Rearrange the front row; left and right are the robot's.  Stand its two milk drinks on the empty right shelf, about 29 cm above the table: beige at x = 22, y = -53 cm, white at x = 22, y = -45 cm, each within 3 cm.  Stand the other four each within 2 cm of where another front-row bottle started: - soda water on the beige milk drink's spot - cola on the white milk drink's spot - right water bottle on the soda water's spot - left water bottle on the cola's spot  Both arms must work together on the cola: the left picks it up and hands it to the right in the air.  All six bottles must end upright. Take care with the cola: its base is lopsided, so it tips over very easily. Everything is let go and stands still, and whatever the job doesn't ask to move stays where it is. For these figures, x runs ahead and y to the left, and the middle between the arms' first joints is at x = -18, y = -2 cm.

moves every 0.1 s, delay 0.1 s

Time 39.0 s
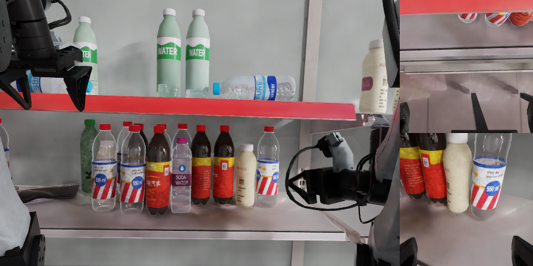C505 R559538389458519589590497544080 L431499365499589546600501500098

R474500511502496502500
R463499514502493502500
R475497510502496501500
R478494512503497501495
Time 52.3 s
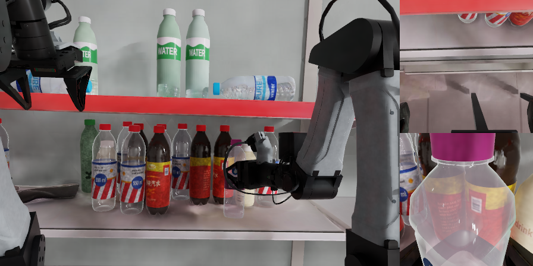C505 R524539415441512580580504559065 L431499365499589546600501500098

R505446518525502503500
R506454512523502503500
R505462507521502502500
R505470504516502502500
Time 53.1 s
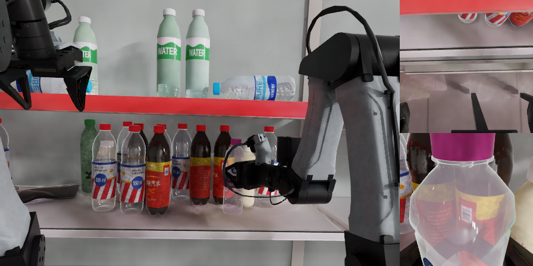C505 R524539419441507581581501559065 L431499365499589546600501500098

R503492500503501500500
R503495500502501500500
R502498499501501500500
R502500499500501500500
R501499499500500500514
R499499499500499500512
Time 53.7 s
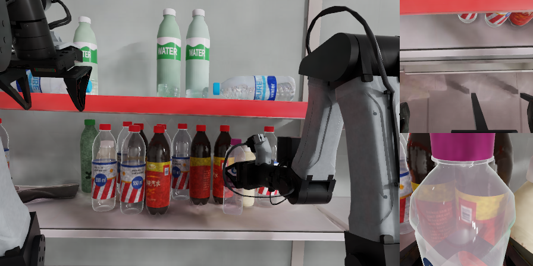C505 R524539419441507581581501559067 L431499365499589546600501500098

R499499499500499500507
hold
hold
R500498499
R500498499
R500498499
hold
R500498499
hold
R500498499
R500498499
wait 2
R506497492499500498500 L502504505505498501500
R512496485497500496500 L505509511511497502500
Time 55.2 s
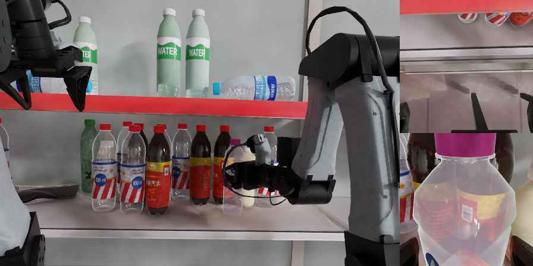C505 R524540419441507580581501559077 L431499365499589546600501500098

R516496477496500496500 L513519515517494502500
R517499474496499495500 L517522518523491501500
R511506478495498496500 L511515519521490501500
R505509472495496497500 L509512523522487500500
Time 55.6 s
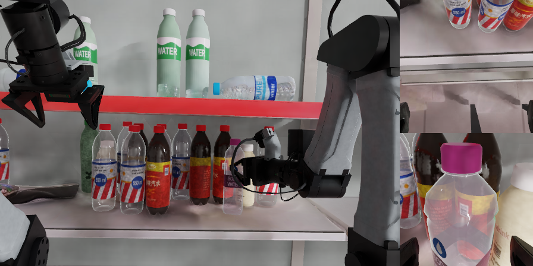C505 R529536414442509581581500559077 L438508365499583556600502499098

R501508464496494498500 L511511526523486499500
R499505461498494498500 L514518524521487499500
R497501460499493499487 L513517524522484498500
R495501459499493499487 L512513526524481498500
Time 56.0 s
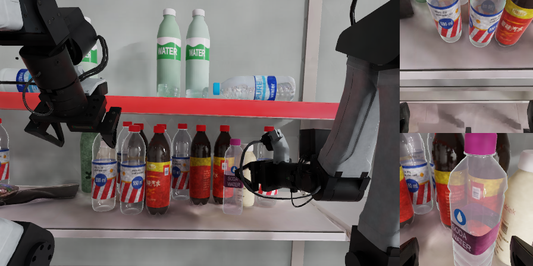C505 R530536403439512578579501562074 L445517369497573568600502503098

R495503459498493499493 L512513525524481498500
R499504467498494499500 L512513526524480498495
R504506477498494499500 L511512527524479498495
R507508483497495499500 L513513527524480499500
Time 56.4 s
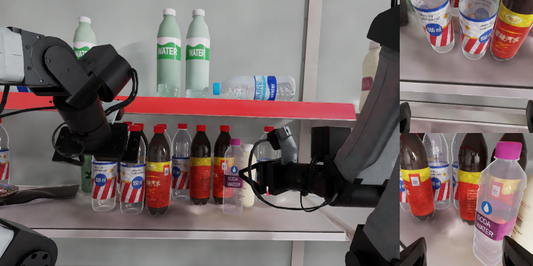C505 R530534393434511574575499566064 L453528374490562578599502511095

R504509487497495499500 L507505522520483498500
R499507489498496499500 L508503522521483498500
R497507492498497499500 L512503524522484498500
R498507494 L519511525523484499500
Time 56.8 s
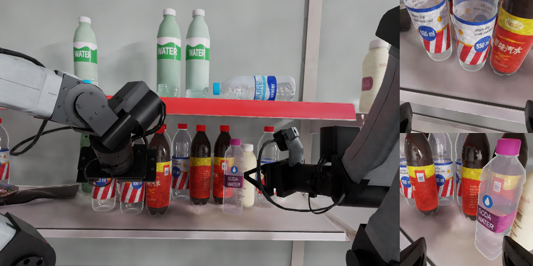C505 R532534390432512572573500569064 L459535379480551584598502522094

R499506495 L513508518518487499500
R499506496 L514501520519487497491
R499506496 L517494524522486495491
R499505496 L524502528521486497500
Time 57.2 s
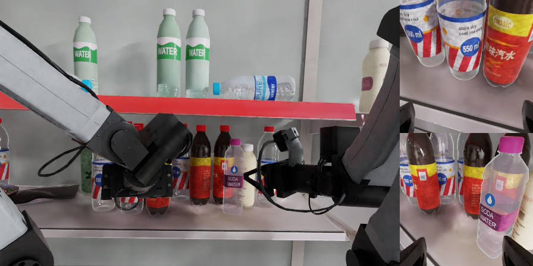C505 R531534390431512572572501569064 L465543385471541587595503530087

R499505496 L520498523518489497500
R499505497 L518492522519489496495
R499505497 L517490521518489497495
R499505497 L516498519514490500500
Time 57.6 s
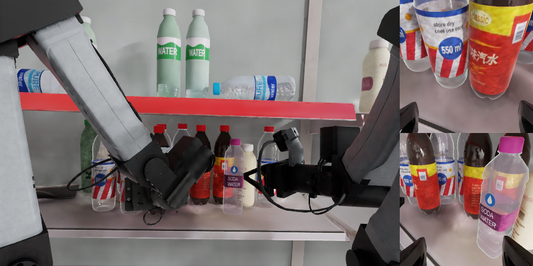C505 R531534390431512572572501569064 L472548392463531588592502538082

R500505497 L512501515511491502500
R500505497 L508499511510492501500
R499505497 L506496508509493501500
R499506497 L505497506507494501500
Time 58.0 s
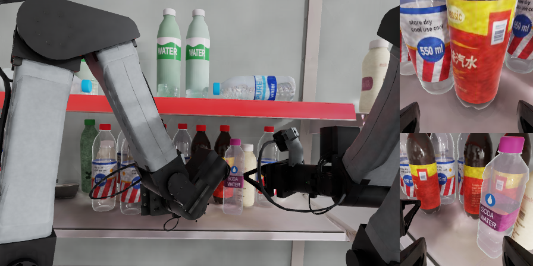C505 R531534390431512572572501569064 L476551397458524587590501543081

R499505497 L504497505506495502500
R500505497 L503499505505495502500
R500505497 L503500505504495503500
R500505497 L503500505504495503500
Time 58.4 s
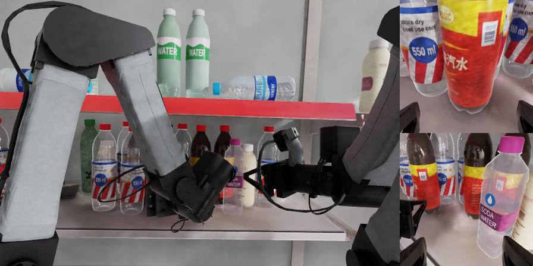C505 R531534390431512572572501569064 L478552399455521587589500546081

R499505497 L503500505504496503500
R499505497 L500500502503496503500
R500505497 L499498501503497503500
R500505497 L498496500503497502500
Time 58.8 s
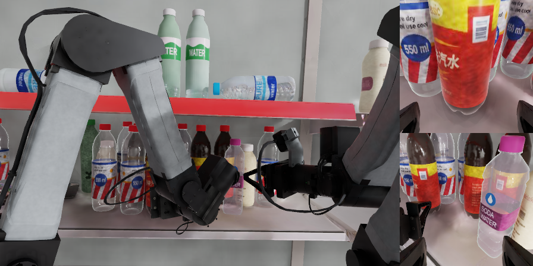C505 R531535389431513572572501569064 L479553400454519587588500547081

R500504497 L498497500502497503500
R500504497 L497498499502497503500
R500504498 L497498499502497503500
R500503498 L497498499501497503500
R500504498 L497499499501497503500
R500504498 L497499499501497503500
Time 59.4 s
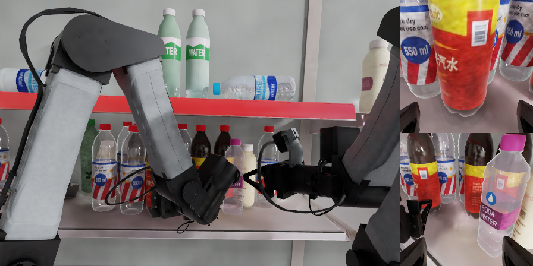C505 R531535389431513571572501569064 L480552401454518587588499547081

R500503498 L497499499501497503500
R500503498 L497499499501497503500
R500504498 L497499499501497503500
R500504498 L497499498501497504500
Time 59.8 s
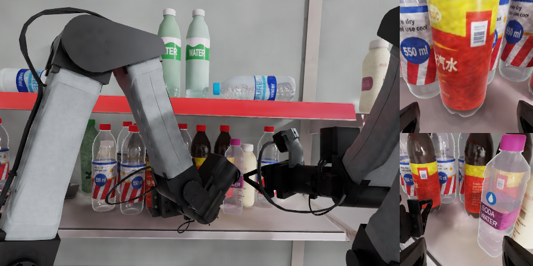C505 R531535389431513571572501569064 L480552401454518587588499547081

R500503498 L497500498501497504500
R500503498 L492502505503493505500
R500503498 L488506511504489505500
R500503498 L483506519505486505500
R500503498 L480503522506485505500
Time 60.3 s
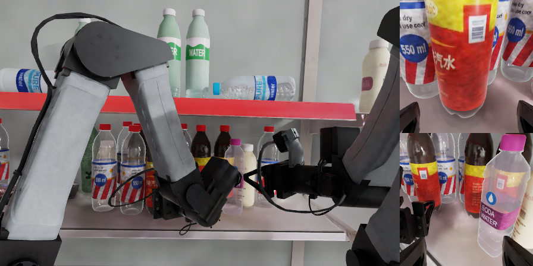C505 R531535389431513571572501569064 L479554403450517585586500551081

R500503498 L480500520507487504500
R500502499 L485499517505491504500
L489497514503494503500
L492496513502496502500
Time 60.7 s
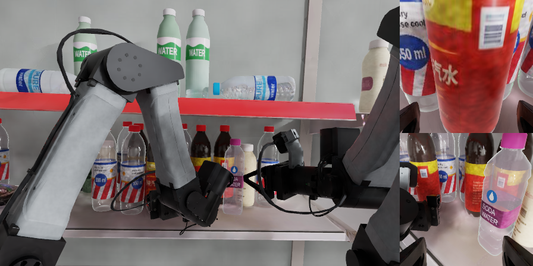C505 R531535389431513571572501569064 L474556409441512580581501559081

L493496512501497502500
L494500509
L495502508
L496502509499500502500
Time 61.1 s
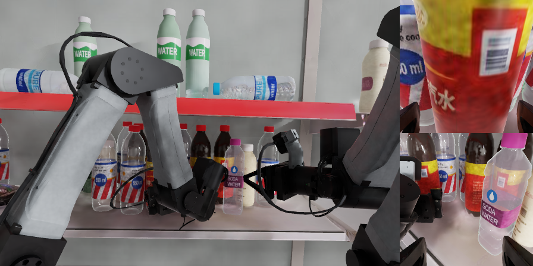C505 R531536389431513571572501569064 L472554412439511579579500561081

L495502510
L495501509
L497502506
L499502503
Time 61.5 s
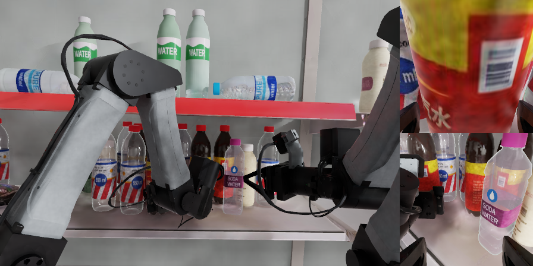C505 R531536389431513571572501569064 L471554414440511579579500561081

L499503502
L499503502
L499504501
L499504501
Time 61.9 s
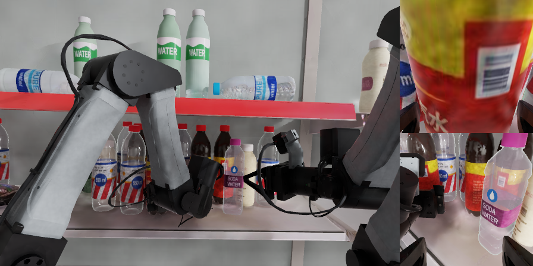C505 R531536389431513571572501569064 L471554415440511579580500560081

L498504501
L499504501
L499504501
L499504501
L499504501
L499504501
L498503501
L498501501
L498499501
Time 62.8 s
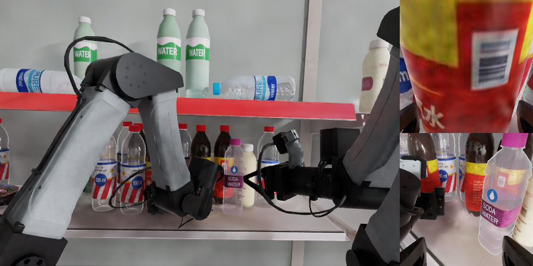C505 R531536389431513571572501569064 L471555415440511579580502560081

hold
hold
hold
hold
L499500500500500500460
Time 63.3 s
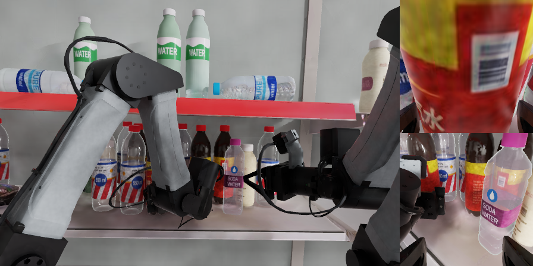C505 R531536389431513571572501569064 L471555415440511579580502560081

L499500500500500500460
L500500499500500500460
L500500499500500499460
L500500499500500499460
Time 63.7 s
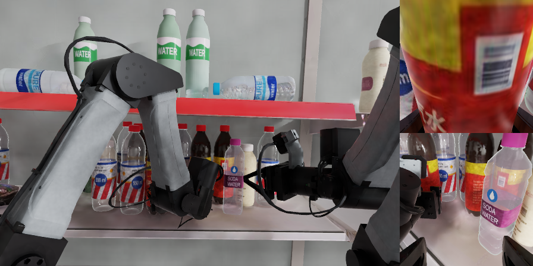C505 R531536389431513571572501569064 L471555415440511579580502561060

hold
L500485500503499497490
L500470501506498495490
L500467501507498495490
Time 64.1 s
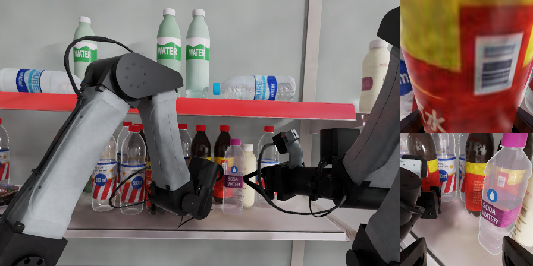C505 R531536389431513571572501569064 L471555415440511579579502561060

L500457501511497493490
L500448502516496489490
L504450499517502488490
L509455495517509487490
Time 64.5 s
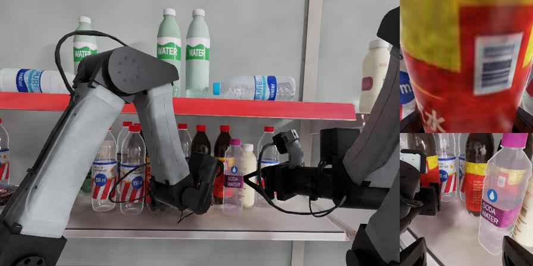C505 R531536389431513571572501569064 L471551415440511580580501560060

L512462490516516489490
L515464489514521491490
L521459490515525491490
L525452492517527490490
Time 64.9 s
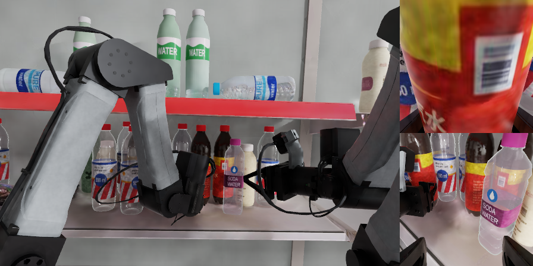C505 R531536389431513571572501569064 L471551412453512587588500547060

L526448493518527490490
L525448493519528490490
L525448493519528490490
L524447492519528490490
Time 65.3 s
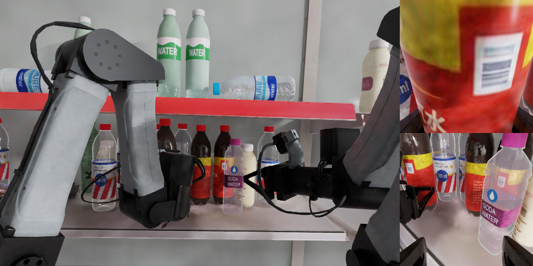C505 R531536389431513571572501569064 L477550408477512597597500523060

L525445492519529490490
L525442492519529489490
L526441492518530489490
L529440491518531490490
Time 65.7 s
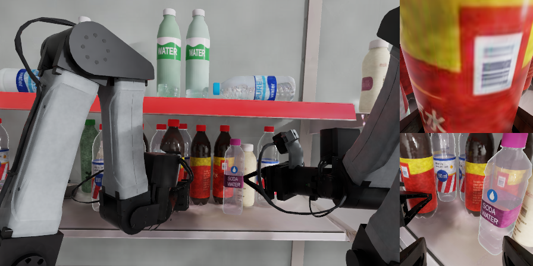C505 R531536389431513571572501569064 L481549406503514599600501496060

L530440490519531490490
L530442489519532491490
R492493501503496501500 L529445488519532492490
R484486503506492502500 L529443486520532493490
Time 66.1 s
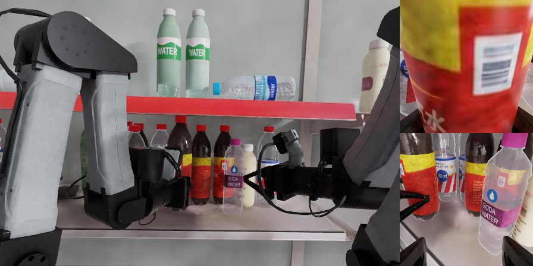C505 R531536389431513571572500569064 L487547404530514595595499470060

R471482503506486503514 L530440487522532493490
R460477504507481504514 L531437488523533493490
R467476505507484504507 L525438490523526492490
R466479506506486505510 L524438492525524491490
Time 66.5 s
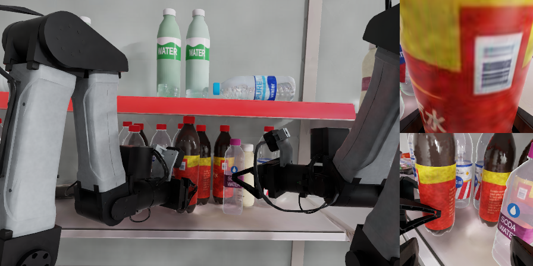C505 R524534389422510562562499578077 L491547401553515584585498447060

R463482506504486505510 L524436494526524491490
R462483507503486505506 L522436496527523491490
R463484514503491505500 L521443495524525492490
R463487519502496505500 L521451493522527494490
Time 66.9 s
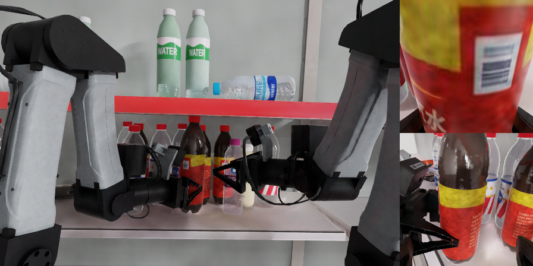C505 R513531391414505550550499587087 L495546400568513572573496432060

R471490517501499504500 L518452493521523494490
R475491520501502503500 L517454492520522495490
R476492523501504503500 L517457491519522496490
R474494523500503502500 L514458493519517496490
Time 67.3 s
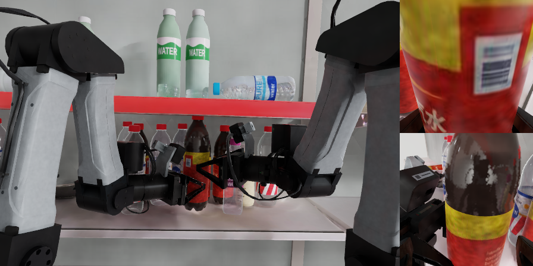C505 R503530394411503545545499589087 L498544400580510559560496420060

R476497521499504502500 L511460495519512495490
R485496515499504502460 L509462495518508495490
R491496510499503501460 L508462497518507495490
R493496503499500501460 L506460499519505495490
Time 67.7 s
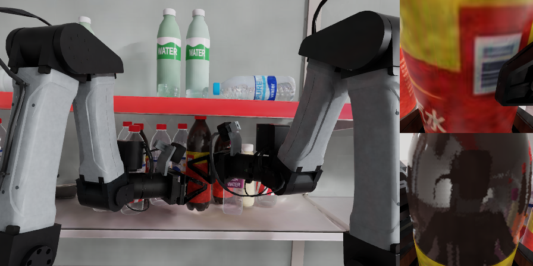C505 R498530400413502549549499587066 L500544399585510552553495415060

R491496500499498501460 L506460500519504495490
R492496500499498501460 L507460499519505495490
R492496500499498501460 L507460499519505495490
R491480500506498503490 L504472496513504497490
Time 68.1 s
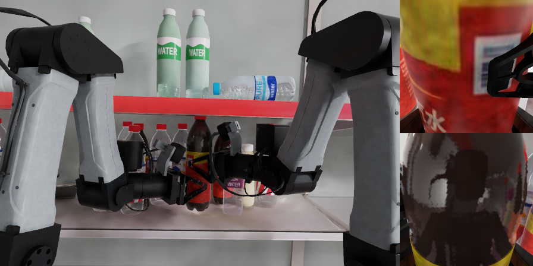C505 R498530400413502549549499587063 L499544399585510552553495415060

R491465500512497506490 L502485493508504498490
R491463500513497506490 L502487492507504499490
R490463500513497506490 L502487492507504499522
R491463500513497506490 L503487492507504499522
R491463500513497506490 L502487492507504499520
R492463502513498506490 L502487493506503499500
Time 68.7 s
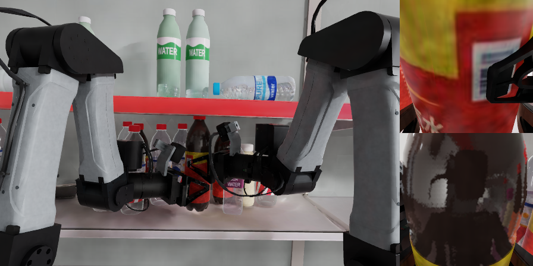C505 R497530399413502549549499587063 L500544398585509551552496415081

R493463503513499506490 L502488494506503499500
R493463503513499506490 L501488494506503498500
R498455500516504508490 L491492486503503500500
R502446497519510510490 L480497478499503501500
R504445497519515511490 L468498473499501502500
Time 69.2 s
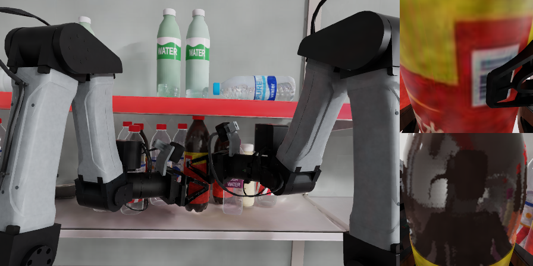C505 R497531399413503549549500587063 L498544397585509551552496414081

R507441499519519513490 L465497472499500502500
R508437504520521514490 L467498474500500503500
R510437508520523515490 L466501482500496503500
R512437510519525516490 L465503490500491503500
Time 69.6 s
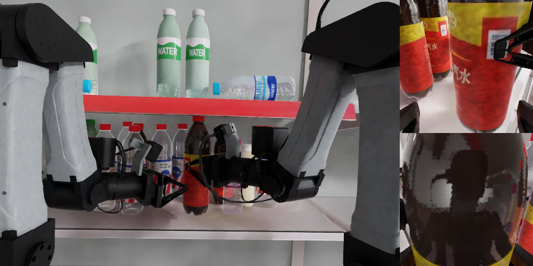C505 R497531397420503560561499580063 L485543392582512556557496418081

R512436510519523516490 L469506493499490503500
R513438511518524516490 L468505496499488503500
R513439513518525517490 L464503499500486503500
R511440511517523517490 L467503500500487503500
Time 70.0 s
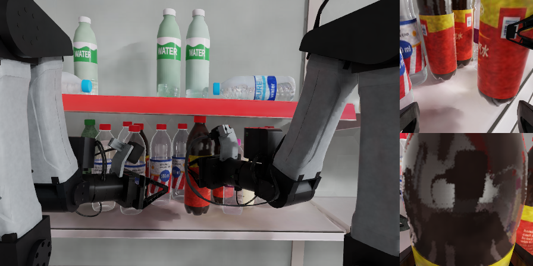C505 R498532399434504575575499566063 L473544392573514567568496427081

R511438514517525518490 L471504501500488502500
R511438517517528520490 L475504501501490502500
R510441520516531520490 L483503499501493502500
R510442522516533520490 L492501497501497502500
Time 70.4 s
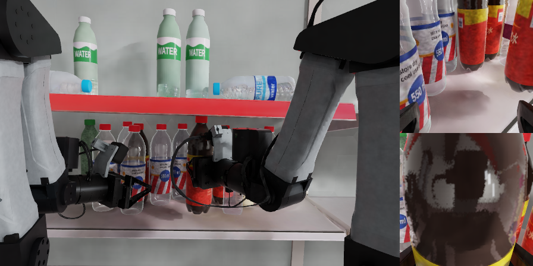C505 R499533402451504587587498550063 L462545394562516577578497438081

R512443522515534520490 L500500495
R515446522515535520490 L502500495
R516452521513536518490 L502499495
R516459519511535516490 L502498495
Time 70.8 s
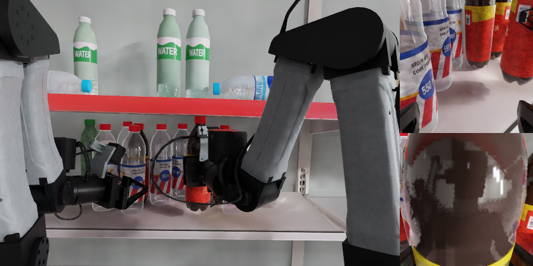C505 R499533407476503597597496524063 L461545394560517578579497439081

R516462517511535515490 L502498495
R516466517510535513490 L502498495
R517470516509535512490 L502498495
R517473515508534511490 L502498495
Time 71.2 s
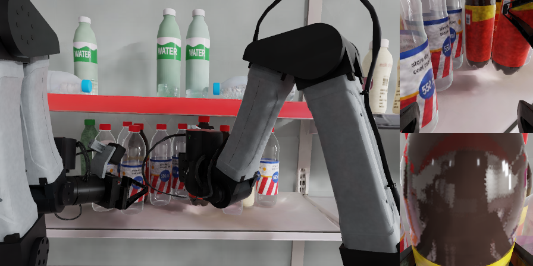C505 R502532414507500600600497493063 L461545394560517578580497439081

R518474512508531511490 L502498496
R517475511508527510490 L502499496
R513481505509519510490 L502499497
R510486500509512511490 L502499497
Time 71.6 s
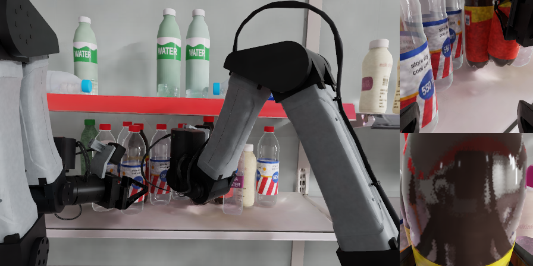C505 R505532418533499594594498467063 L461545394560517578579498439081

R505492498509507510490 L502499497
R503494498508505509490 L502499497
R501494499508503508490 L502499496
R501492499507503508490 L501499497
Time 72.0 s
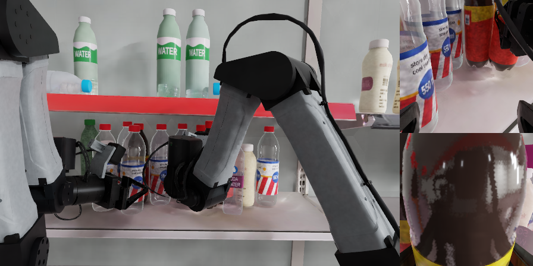C505 R507537418538499592592496462063 L461545394560517578579498439081

R500490499506502507490 L501498498
R501488498505502506490 L501498499
R501490498505502505490 L501498499
R500492498504502504490 L501499499
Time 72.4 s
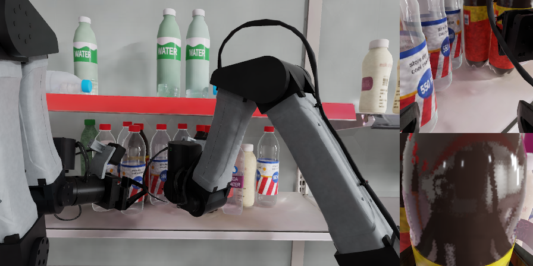C505 R507540418538499592592495462063 L461545394560517578579498439081

R500494499503502504490 L501499499
R500494499503502503490 L501499499
R500493499503502503514 L501499499
R500492499503502504508 L501499499
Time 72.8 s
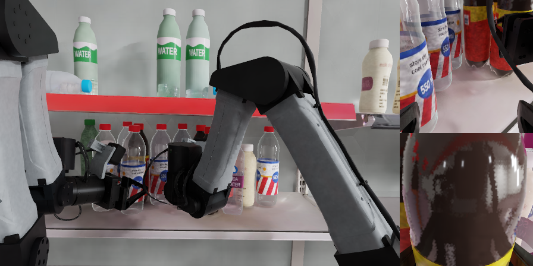C505 R507540418538500592592494462063 L461545394560517578579498439081

R500492499503502504507 L501499499
R499494499502502502500 L501499499
R499495499
R498495499 L501499499
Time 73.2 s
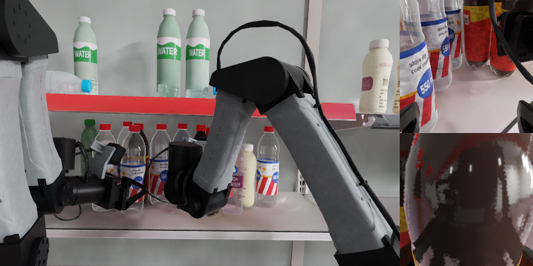C505 R508540418539499592592496460071 L461545393560517578579498439081

R498496499 L501499499
R498496500 L501498499
R499497500 L501498499
R498497500 L501498500
